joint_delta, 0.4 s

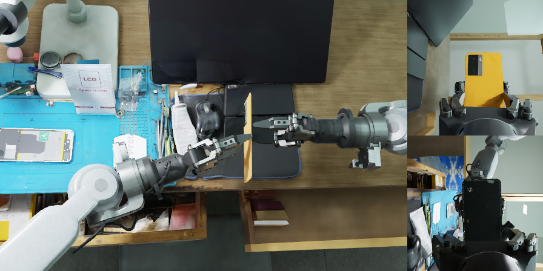R joints 38 32 -115 104 -41 26 50, 362 -11 179, 1 100 -7, -3 7 100, 88. L joints 59 -31 9 -114 -123 29 23, 342 6 179, 32 -94 9, -4 8 100, 73. Camera 143 189 846, 30 -15 -94, -5 -99 14

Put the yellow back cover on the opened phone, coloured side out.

R522452482485451543533501 L548623465443409447457488
